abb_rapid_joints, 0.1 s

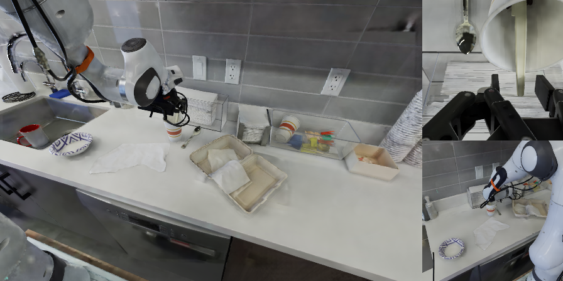R joints 3 8 -5 -136 -1 177 1, 639 -19 308, 54 -3 -84, 5 100 0, 44. Camera 29 -363 682, 75 23 -62, 31 -95 3
MoveAbsJ [2.8,7.9,-4.5,-135.7,-0.8,177.3,1.1], vmax, fine, tool0;
g_MoveTo 44.1;

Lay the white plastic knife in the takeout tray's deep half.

MoveAbsJ [2.2,8.0,-3.6,-135.5,0.2,177.3,0.2], vmax, fine, tool0;
g_MoveTo 40.4;
